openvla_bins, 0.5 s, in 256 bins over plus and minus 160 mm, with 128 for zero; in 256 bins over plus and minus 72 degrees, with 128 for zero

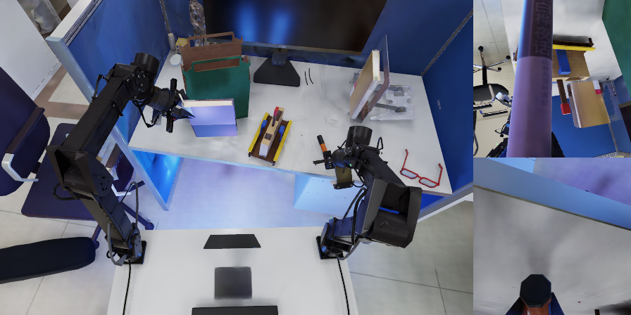R 331 5 946, -7 4 100, -99 15 -7, 16. L -130 -133 802, 70 24 67, 0 -94 33, 19. Camera 858, 1 -50 -86

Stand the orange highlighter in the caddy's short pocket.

90 101 70 120 140 59 0 128 128 128 128 128 128 0
